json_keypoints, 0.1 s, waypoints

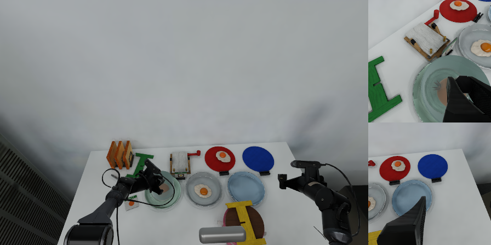R 260 -365 264, 71 -9 -70, -12 -99 1, 97. L 356 168 131, 49 -51 -70, -73 -68 -2, 22. Camera -101 59 959, 70 -2 -71, -5 -100 -2
{"right": {"points": [174.8, -353.6, 348.0, 266.8, -306.2, 263.5, 253.1, -422.9, 264.8]}, "left": {"points": [297.0, 229.4, 215.2, 341.0, 153.7, 130.5, 371.6, 182.5, 131.1]}}

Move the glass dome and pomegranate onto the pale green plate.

{"right": {"points": [175.4, -353.7, 348.5, 266.7, -305.3, 263.4, 253.2, -423.1, 264.5]}, "left": {"points": [296.6, 229.6, 201.6, 346.3, 160.5, 116.4, 361.0, 174.1, 116.3]}}
